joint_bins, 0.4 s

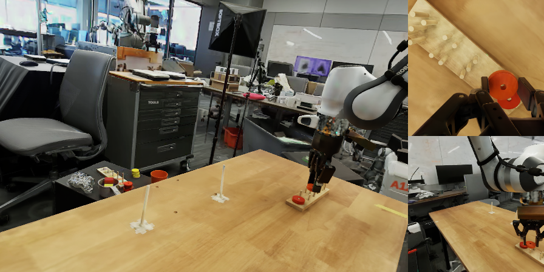R joints -38 33 22 -119 -26 149 -38, 561 -162 66, 1 -3 -100, -64 77 -3, 36. Camera 338 607 385, 64 -71 -29, -71 -69 14

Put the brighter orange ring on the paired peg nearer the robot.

129 130 127 129 126 128 130 0
